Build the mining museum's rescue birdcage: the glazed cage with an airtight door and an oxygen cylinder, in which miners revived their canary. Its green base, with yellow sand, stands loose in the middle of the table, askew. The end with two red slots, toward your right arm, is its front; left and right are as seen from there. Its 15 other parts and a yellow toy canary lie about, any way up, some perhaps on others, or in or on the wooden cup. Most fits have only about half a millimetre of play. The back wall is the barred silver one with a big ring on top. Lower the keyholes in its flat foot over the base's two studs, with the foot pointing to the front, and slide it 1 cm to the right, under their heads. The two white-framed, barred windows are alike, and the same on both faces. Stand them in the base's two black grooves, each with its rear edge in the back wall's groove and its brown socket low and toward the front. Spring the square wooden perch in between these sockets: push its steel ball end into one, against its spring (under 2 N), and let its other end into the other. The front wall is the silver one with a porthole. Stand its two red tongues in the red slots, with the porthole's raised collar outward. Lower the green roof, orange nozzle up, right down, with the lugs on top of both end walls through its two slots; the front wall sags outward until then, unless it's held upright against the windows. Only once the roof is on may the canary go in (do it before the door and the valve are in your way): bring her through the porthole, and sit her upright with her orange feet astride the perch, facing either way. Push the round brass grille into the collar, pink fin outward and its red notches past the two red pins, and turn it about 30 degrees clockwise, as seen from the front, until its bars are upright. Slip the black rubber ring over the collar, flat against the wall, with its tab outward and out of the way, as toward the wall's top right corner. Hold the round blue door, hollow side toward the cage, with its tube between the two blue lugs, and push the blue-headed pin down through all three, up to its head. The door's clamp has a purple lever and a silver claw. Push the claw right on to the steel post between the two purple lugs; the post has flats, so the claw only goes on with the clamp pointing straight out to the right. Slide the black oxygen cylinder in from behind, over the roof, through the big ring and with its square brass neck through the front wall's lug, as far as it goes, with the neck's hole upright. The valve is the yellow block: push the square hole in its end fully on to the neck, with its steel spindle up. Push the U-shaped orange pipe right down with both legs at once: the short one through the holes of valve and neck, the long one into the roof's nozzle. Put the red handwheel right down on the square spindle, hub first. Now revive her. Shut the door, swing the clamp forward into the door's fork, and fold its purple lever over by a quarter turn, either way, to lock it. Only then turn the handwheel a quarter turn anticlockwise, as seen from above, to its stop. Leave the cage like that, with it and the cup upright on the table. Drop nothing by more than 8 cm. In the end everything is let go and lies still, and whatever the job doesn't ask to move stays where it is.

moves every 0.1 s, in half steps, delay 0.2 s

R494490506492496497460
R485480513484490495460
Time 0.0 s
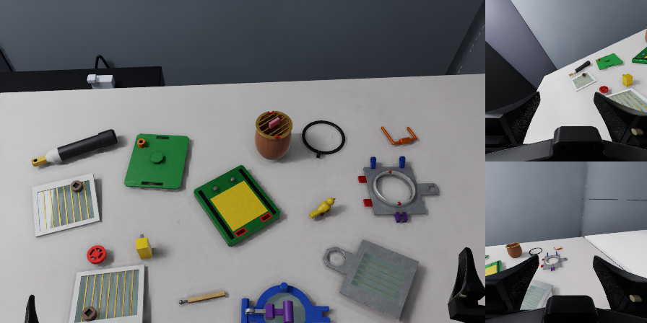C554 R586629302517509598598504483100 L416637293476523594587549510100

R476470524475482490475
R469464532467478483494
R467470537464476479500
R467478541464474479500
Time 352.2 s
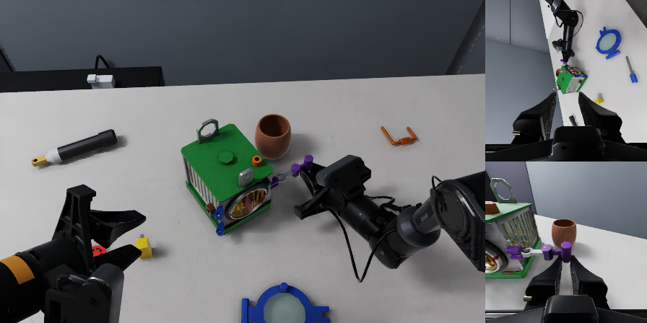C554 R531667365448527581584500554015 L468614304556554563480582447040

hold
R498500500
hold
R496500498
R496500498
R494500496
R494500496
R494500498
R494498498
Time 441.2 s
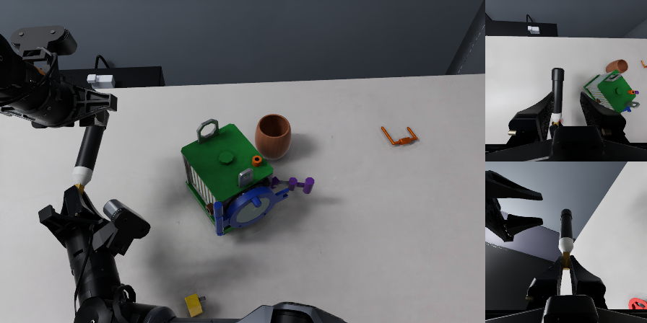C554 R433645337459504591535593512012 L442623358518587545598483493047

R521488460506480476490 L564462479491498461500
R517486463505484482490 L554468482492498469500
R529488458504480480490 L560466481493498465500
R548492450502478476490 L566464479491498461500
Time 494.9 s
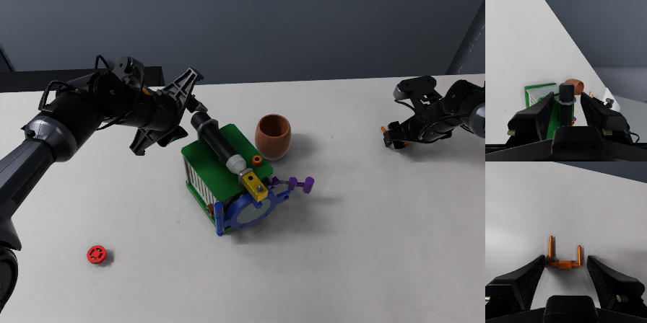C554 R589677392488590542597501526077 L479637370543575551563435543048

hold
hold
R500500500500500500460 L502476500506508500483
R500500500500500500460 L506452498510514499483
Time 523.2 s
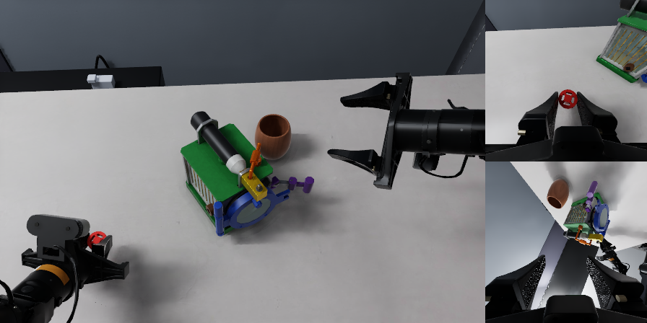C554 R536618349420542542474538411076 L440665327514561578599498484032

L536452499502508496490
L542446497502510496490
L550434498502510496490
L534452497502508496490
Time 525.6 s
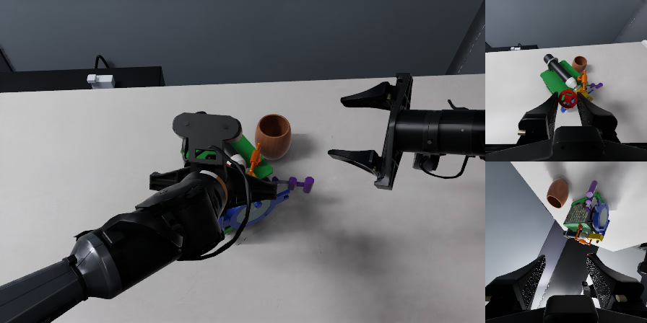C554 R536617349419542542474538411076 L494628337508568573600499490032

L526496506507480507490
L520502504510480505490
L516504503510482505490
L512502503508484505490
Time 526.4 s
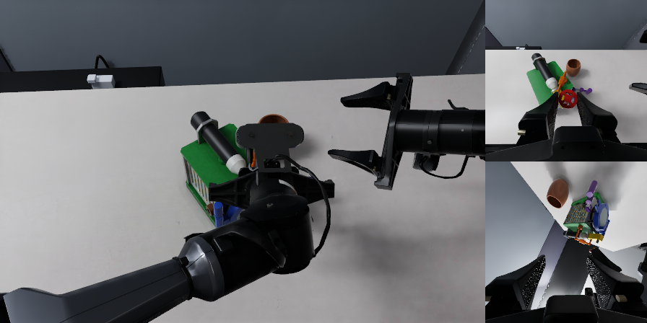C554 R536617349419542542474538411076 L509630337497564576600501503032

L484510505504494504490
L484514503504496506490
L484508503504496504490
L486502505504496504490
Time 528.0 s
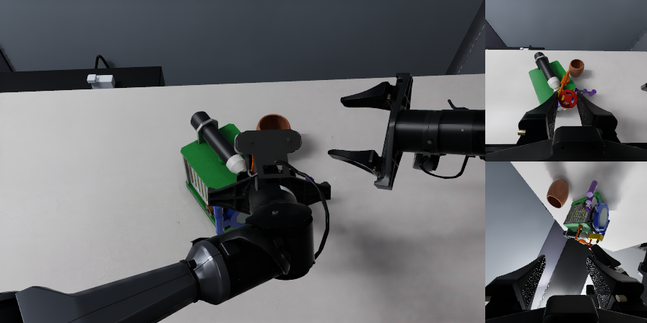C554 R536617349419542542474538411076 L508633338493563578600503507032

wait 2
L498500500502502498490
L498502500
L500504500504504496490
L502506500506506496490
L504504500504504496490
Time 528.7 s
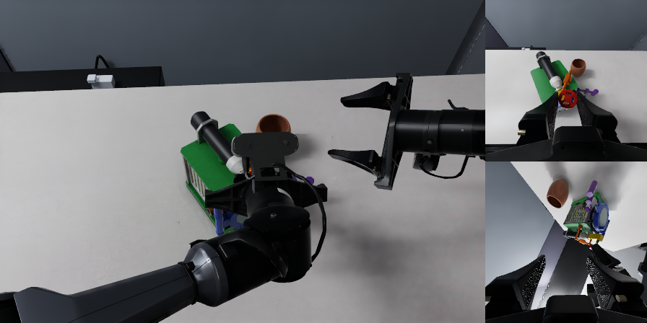C554 R536617349419542542474538411076 L506634338492562578600504508032

L508502501502504496490
L510498501500504496490
L510498499
L508498499
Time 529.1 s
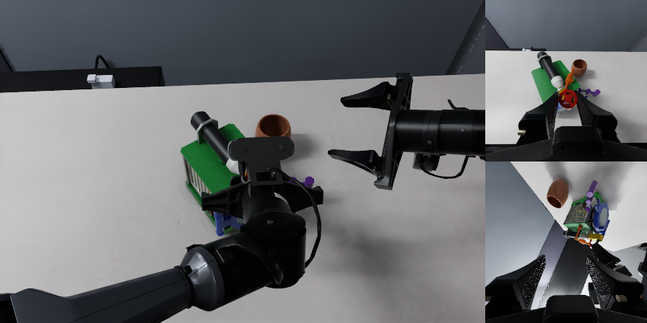C554 R536617349419542542474538411076 L505635338492561579600503508032

L508498499
L506500500
L504500500
hold
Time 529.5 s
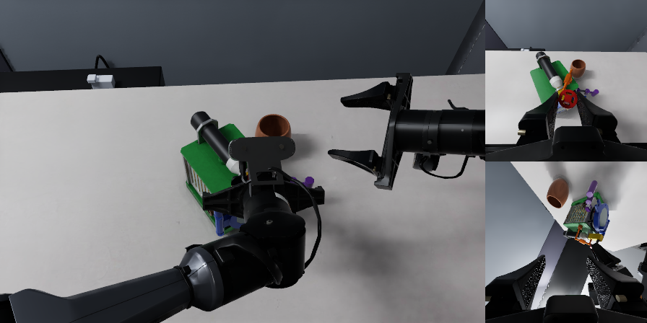C554 R536617349419542542474538411076 L506634338494561579600502506032

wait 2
L500500500
L502500500
L502500498
L504502498500502498490
L504502498
L502502498
L500504500
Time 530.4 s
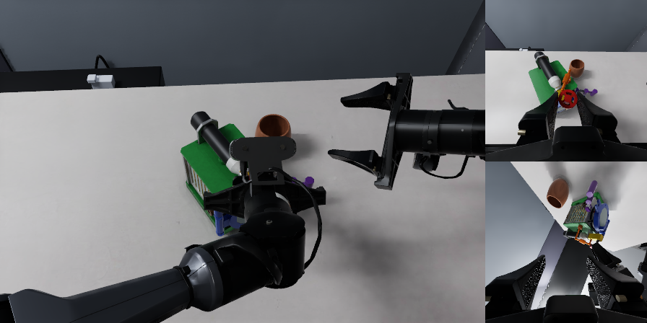C554 R536617349419542542474538411076 L507635338495561579600502505032

L500504500
L500504502
L500504502
L500504502
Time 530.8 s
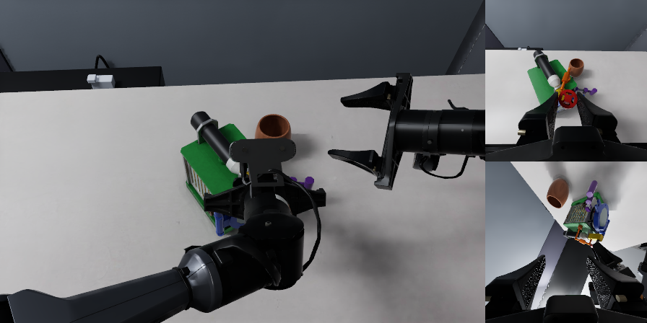C554 R536617349419542542474538411076 L507635337496561579600501505032

L500506502
L500506502
L500506502
L500506502
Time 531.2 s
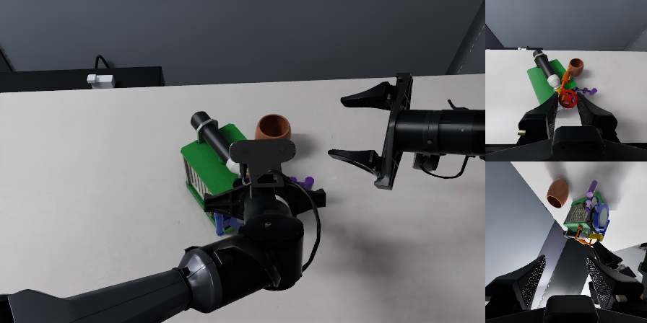C554 R536617349419542542474538411076 L507635337496561579600501505032

L500504502
L500504502
L500504502
L500504502
L500504502
L500506502
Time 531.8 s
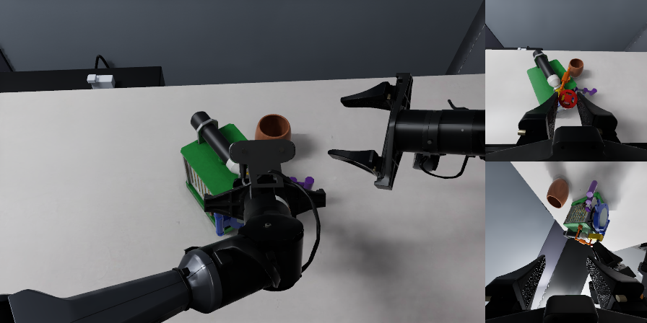C554 R536617349419542542474538411076 L507635337496561579600500505032

L500504500
L500504500
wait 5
L500502500
hold
L498504500
L498504502
L498506502
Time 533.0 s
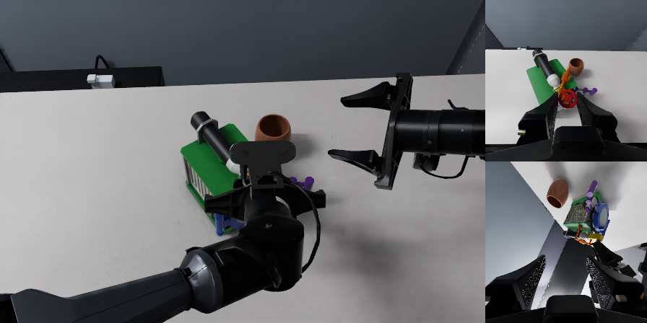C554 R536617349419542542474538411076 L507636337496561579600501505032

L500506500
L500506500
L500508500
L500506500
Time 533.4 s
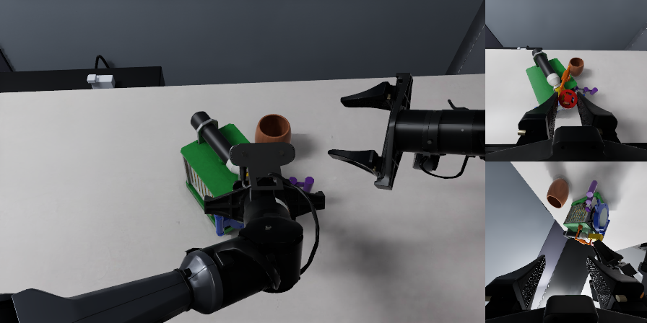C554 R536617349419542542474538411076 L507637337496561579600501504032

L500506500
L500506500
L500506500
L500506500
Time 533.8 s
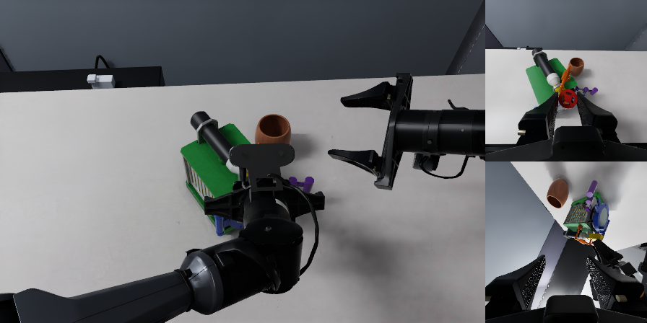C554 R536617349419542542474538411076 L507637338496560580600501505032

L500506500
L500506500
L500506500
L500506498
L500506500
L500504500
L500504498
L500504500
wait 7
R498524506492500497460 L500502500498500500520
R493546513484500495460 L500502500498500500520
R490572521477500492460 L500496494500500500516
R490590527471500490460 L501476486
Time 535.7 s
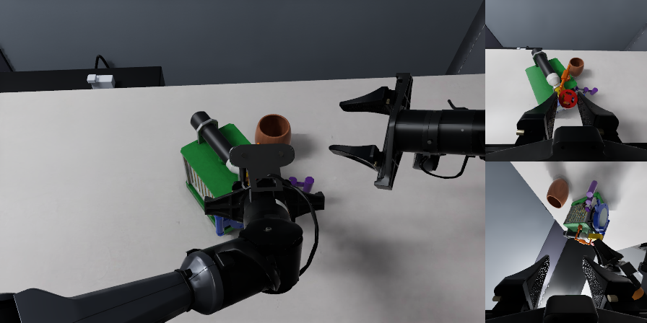C554 R536618349419542542474538411052 L507639338496561579600501504042

R490592527471502488471 L501464484
R490592527471502488490 L502454472
R490594527469502487500 L499444460504500496500
R490590525471502488500 L498440456
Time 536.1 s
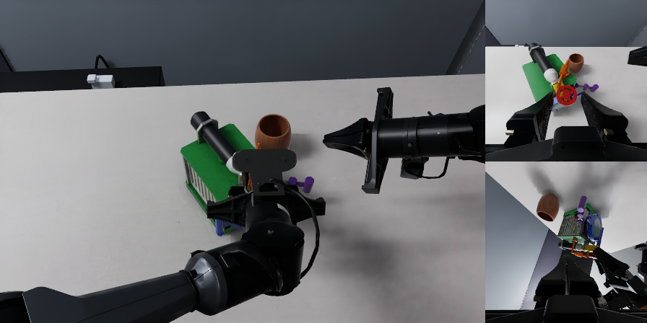C554 R534630352421551534476525406000 L508640337497562578600501503051

R490592525471500488500 L501450458500508494500
R490592525471500488500 L505462462495516492500
R490590525471502488500 L507470466493520491500
R490586523473502488500 L519480461489528487500
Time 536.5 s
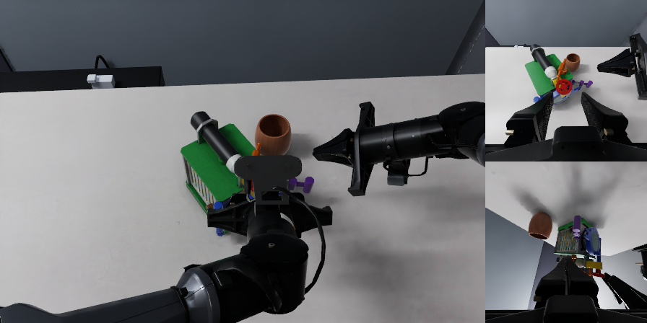C554 R532644356424559526476511404000 L509636330499563578600501501051

R490582521475502488500 L525486458487534485500
R495558514483500491500 L532496452485540485500
R497536508491500493500 L532502450485542485500
R500518504496500496500 L532512448487542485500
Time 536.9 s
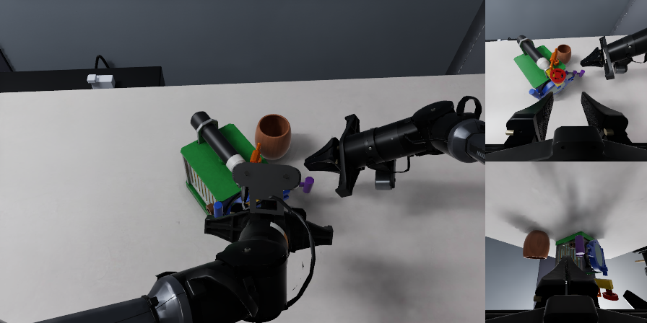C554 R530656359427566517476499403000 L511637324514569571599496485051

R498512502 L532516446487542483500
R498512502 L533526444487542481500
R498512502 L533530444490542479500
R500510502 L525512462495528484500
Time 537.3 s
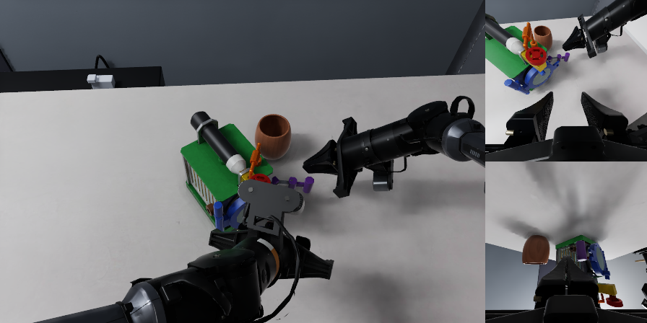C554 R530658360428567516476497403000 L516644315533575558592488464051

R500506502 L523516468497524482500
L520526470500524478500
L518534469500524480500
L509544483506520478500
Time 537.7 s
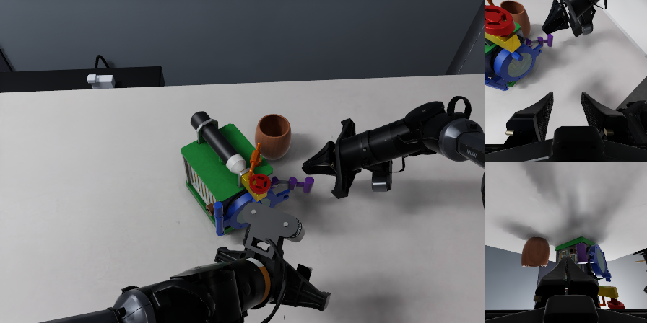C554 R530660360428568515476497403000 L519653308547575546584478449051

L500552498514514479500
L495550508520510479500
L483540537531496482500
L473530558539490483500
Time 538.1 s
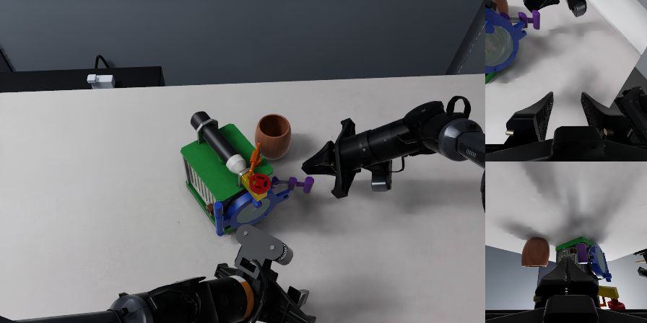C554 R530660360429568515476497403000 L518664304559571539575470440051

L482508553533490489500
L479492559535488491500
L477484566541484495500
L470476574546482498500
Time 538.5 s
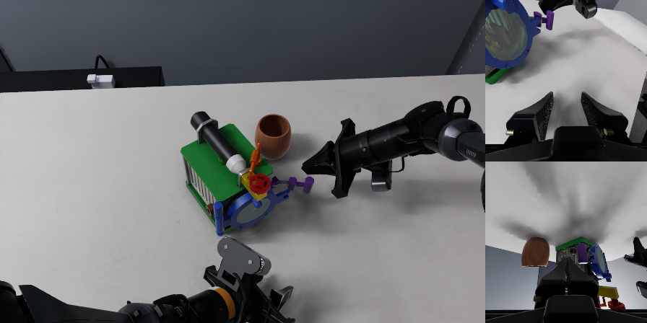C554 R530660360429568515476497403000 L514672311561561551575475439051

L468470576544480499500
L478468554532486499500
L482466545528488498500
L485466539526488500500
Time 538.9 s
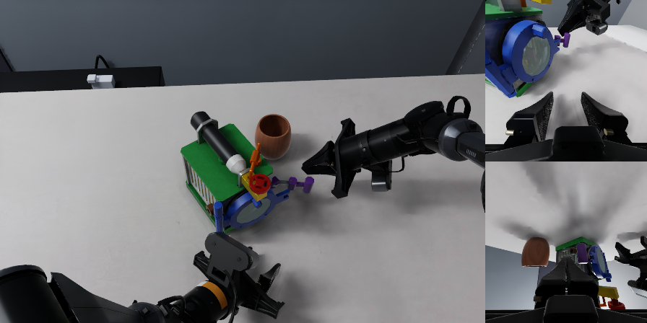C554 R530660360429568515476497403000 L509672321555548568581488442051

L487468537524488500500
L489470533522490500500
L494472526516494497500
L498470524514494497500
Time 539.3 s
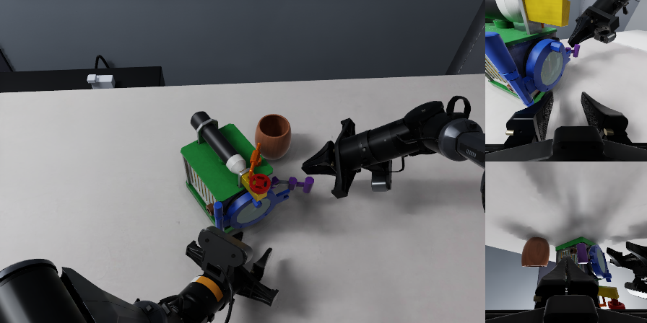C554 R530660360429568515476497403000 L505670327550541576584497446051

L500470522514494497500
L500470522514494497500
L502468522514496497500
L502464522514496495500
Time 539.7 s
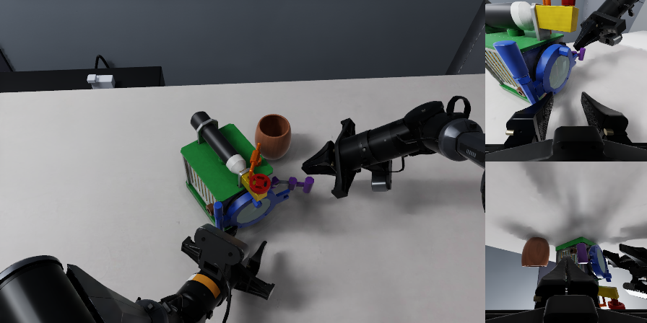C554 R530660360429568515476497403000 L503669329547537580586501449051

L504466520514496495500
L505468518512496495500
L505468518511496493500
L505468518509496493500
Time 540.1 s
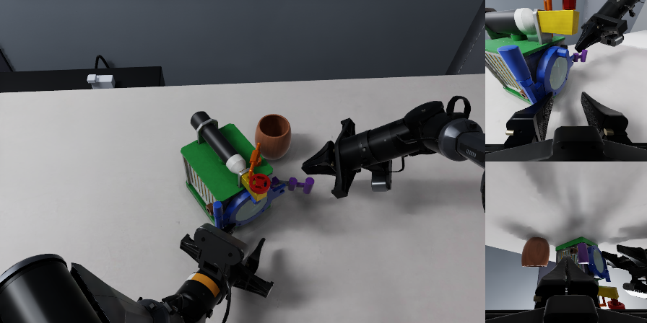C554 R530660360429568515476497403000 L503669330546535582586504450051

L505468518509496493500
L505468518509496493500
L503470516507496493500
L499476514504496494500
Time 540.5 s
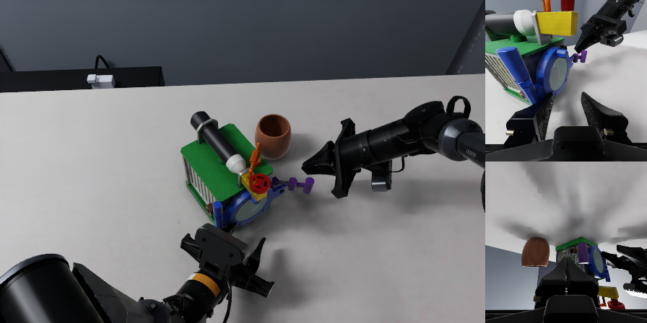C554 R530660360429568515476497403000 L503668331546534582586505450051

L497480510504496494500
L495486508
L496492506
L496494504
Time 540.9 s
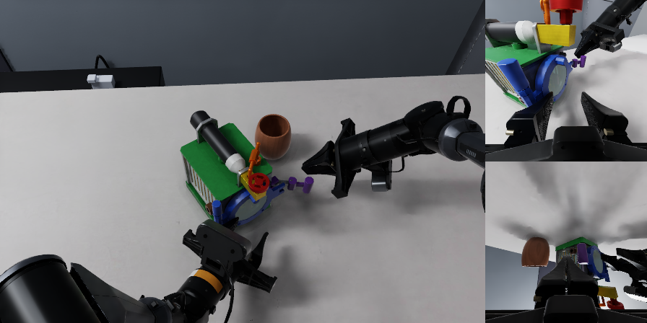C554 R530660360429568515476497403000 L504666332546531583587504450051

L496496504
L498498502
hold
hold
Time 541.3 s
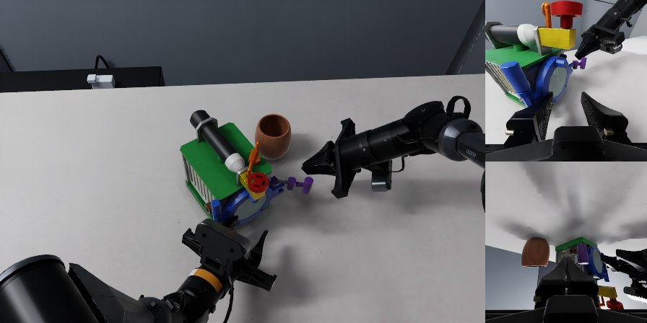C554 R530660360429568515476497403000 L504665332546530583587504451051

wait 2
L498500504500492500460
L497500508500486500460
L501504508498478502464
L508510503496478504483
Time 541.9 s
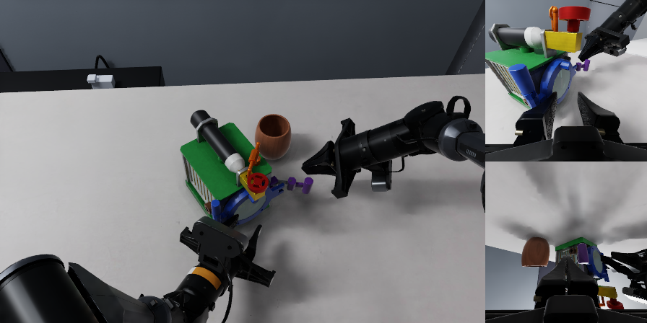C554 R530660360429568515476497403000 L502664334542529586589503455027

L512518495494486506500
L513526493491486507500
L508530497489484507500
L508528499490482505500
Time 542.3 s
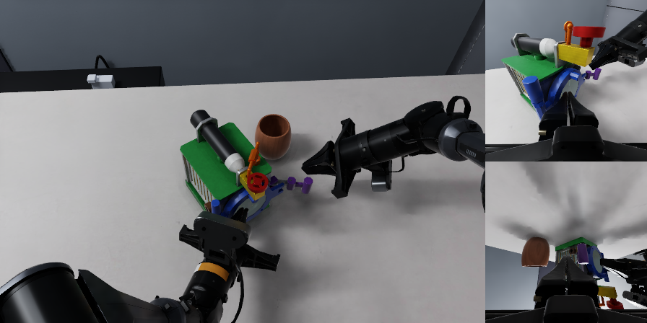C554 R530660360429568515476497403000 L501661337529526592595502469000

L504530500492484505500
L500530500492492505500
L500530500492498505500
L500528498492500505500
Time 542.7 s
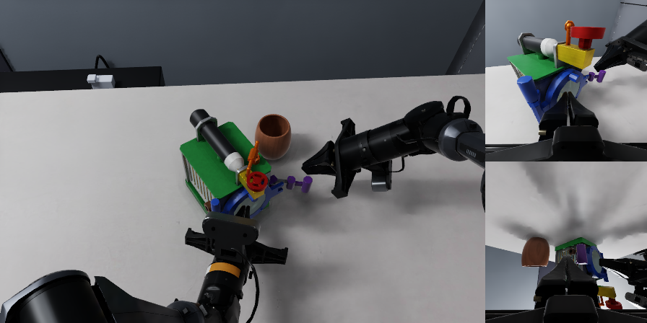C554 R530660360429568515476497403000 L502661338519527594598502479000

L500528496494502506500
L500530496494502506500
L500530496494504506500
L500528496493504507500
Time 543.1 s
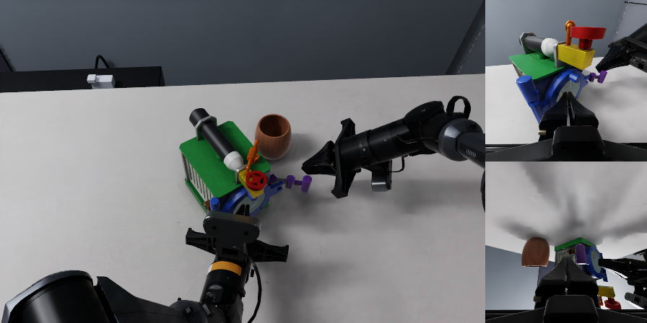C554 R530660360429568515476497403000 L502661339518527595598502481000

L500528496493502507500
L500530496493504507500
L500530496494504506500
L500526494494502506500
L500526494494502504500
L500526494494502504500
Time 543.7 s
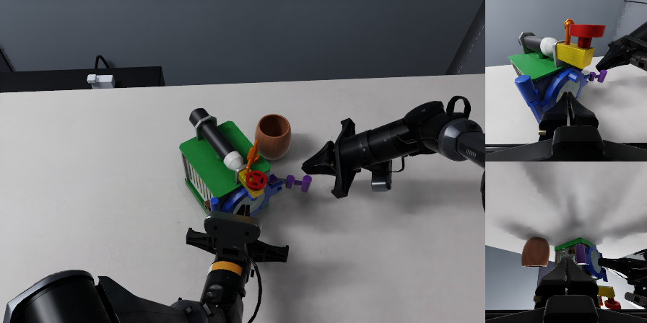C554 R530660360429568515476497403000 L502661339518527595598502481000

L500522494494502504500
L500518496494502504500
L500518496494502504500
L500518494494502504500
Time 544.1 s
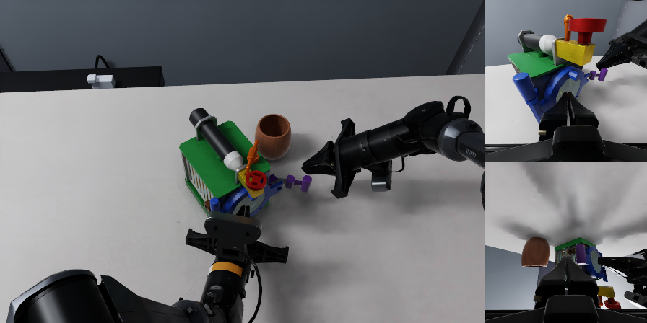C554 R530660360429568515476497403000 L502662339518528594598503481000

L500512496
L500506496
L500502498
hold
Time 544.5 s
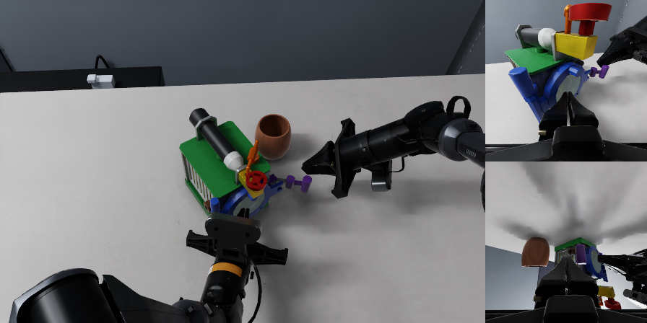C554 R530660360429568515476497403000 L502664339518530594598503481000

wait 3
R498502494498502500500
R495504486496504500500
R494506475496506500500
R495502467
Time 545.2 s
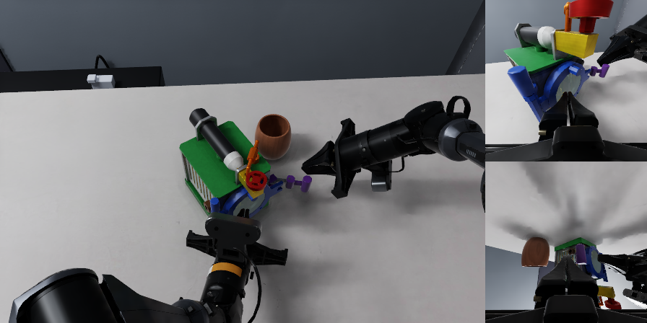C554 R530660360429568515476496403000 L502665339518531593598504480000

R497492468
R497488468
R495488467
R491490467
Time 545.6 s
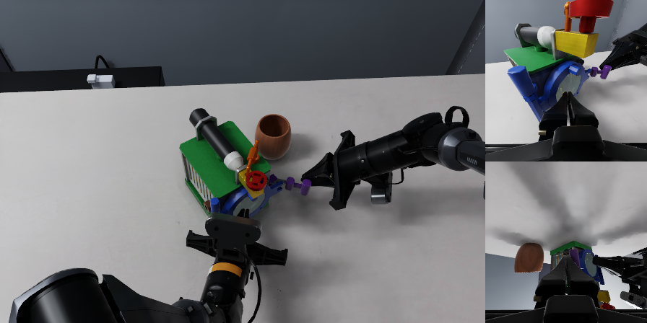C554 R529662354430570514473493404000 L502665339518531593598504480000

R487490467
R484490469
R482490471
R480490470
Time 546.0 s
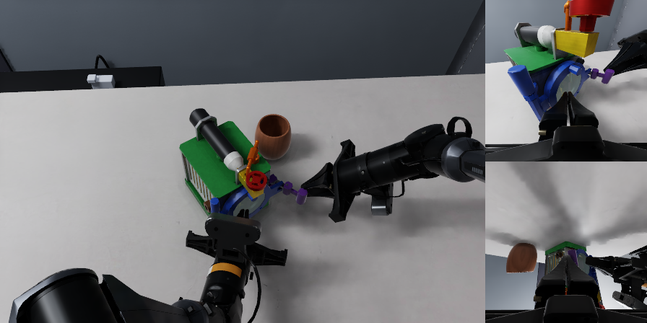C554 R528662349430570514473493404000 L501665338518531593598504480000

R478490472
R478492472
R474492476
R472492478
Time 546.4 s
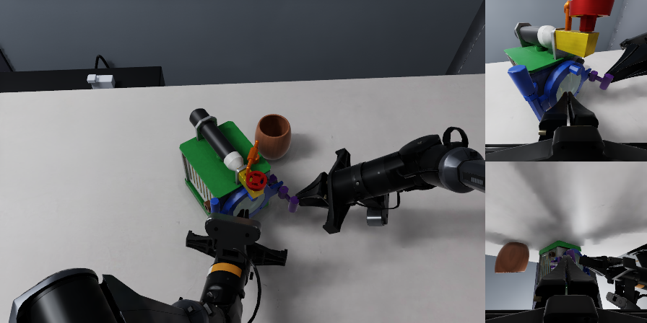C554 R525662344430570515473493404000 L501665338518531593598504480000

R464490477
R460490479
R457490485
R459490489
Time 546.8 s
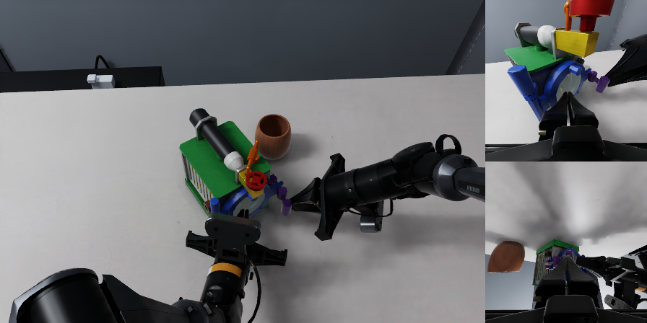C554 R523662342431570517472495404000 L501665338518531593598504480000

R471490492
R474488498
R476488504
R473488506
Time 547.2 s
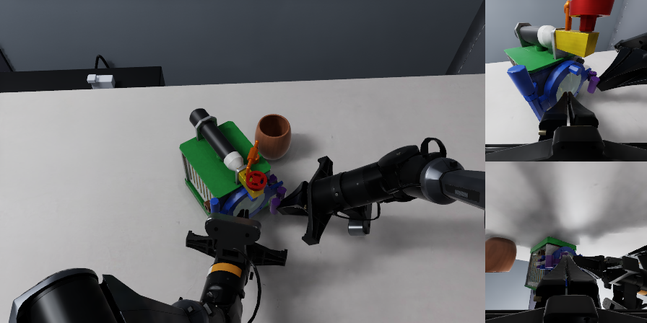C554 R517662340431570516473496404000 L501665338518531593598504480000

R477488508
R479492510
R479492512
R483494513
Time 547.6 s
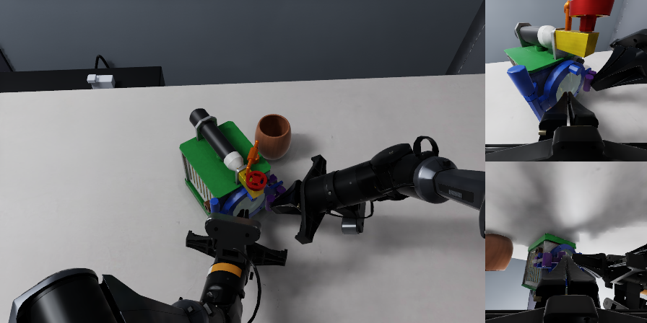C554 R514661340430570516474496404000 L501665338518531593598504480000

R487494509
R493494507
R495494508
R497496508
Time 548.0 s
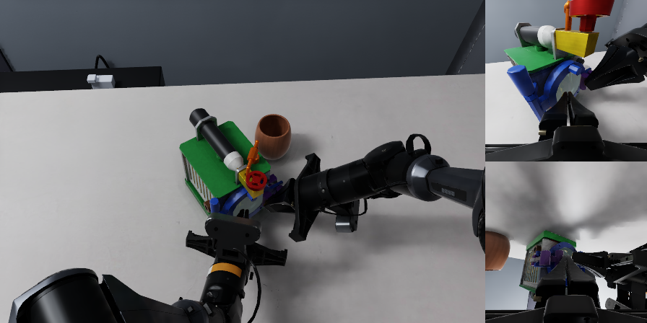C554 R512661341430570515475495403000 L501665338518531593598504480000

R499496508
R499496508
R500496506
R500496506
R500496506
R500498506
R500498506
R500498504
R500498504
hold
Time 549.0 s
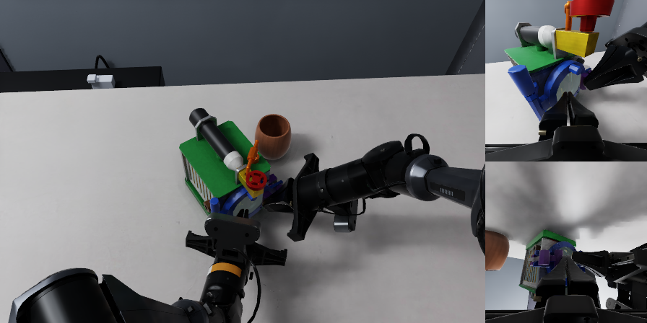C554 R511661341430569515474495403000 L501665338517531593598504481000

R509494493 L507500489
R517492485 L510498477
R536478473 L510492453
R555464462 L510486431
R543454443506484494500 L497484434495500490500
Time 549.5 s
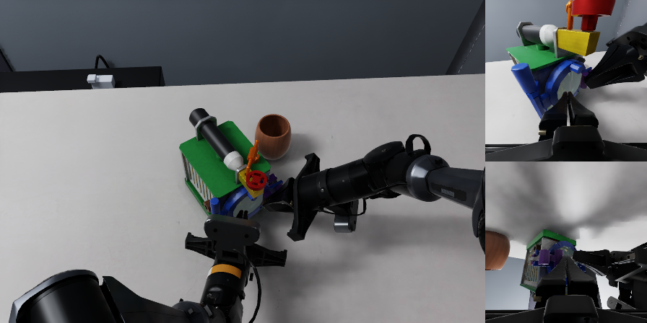C554 R511660341429569516473494404000 L501665338516532593598503482000

R520450423509470489500 L482486444489498481500
R499454410513460483500 L469490459484494471500
R492460403514456479500 L465498465479494464500
R492468403514454477500 L465502465475494462500
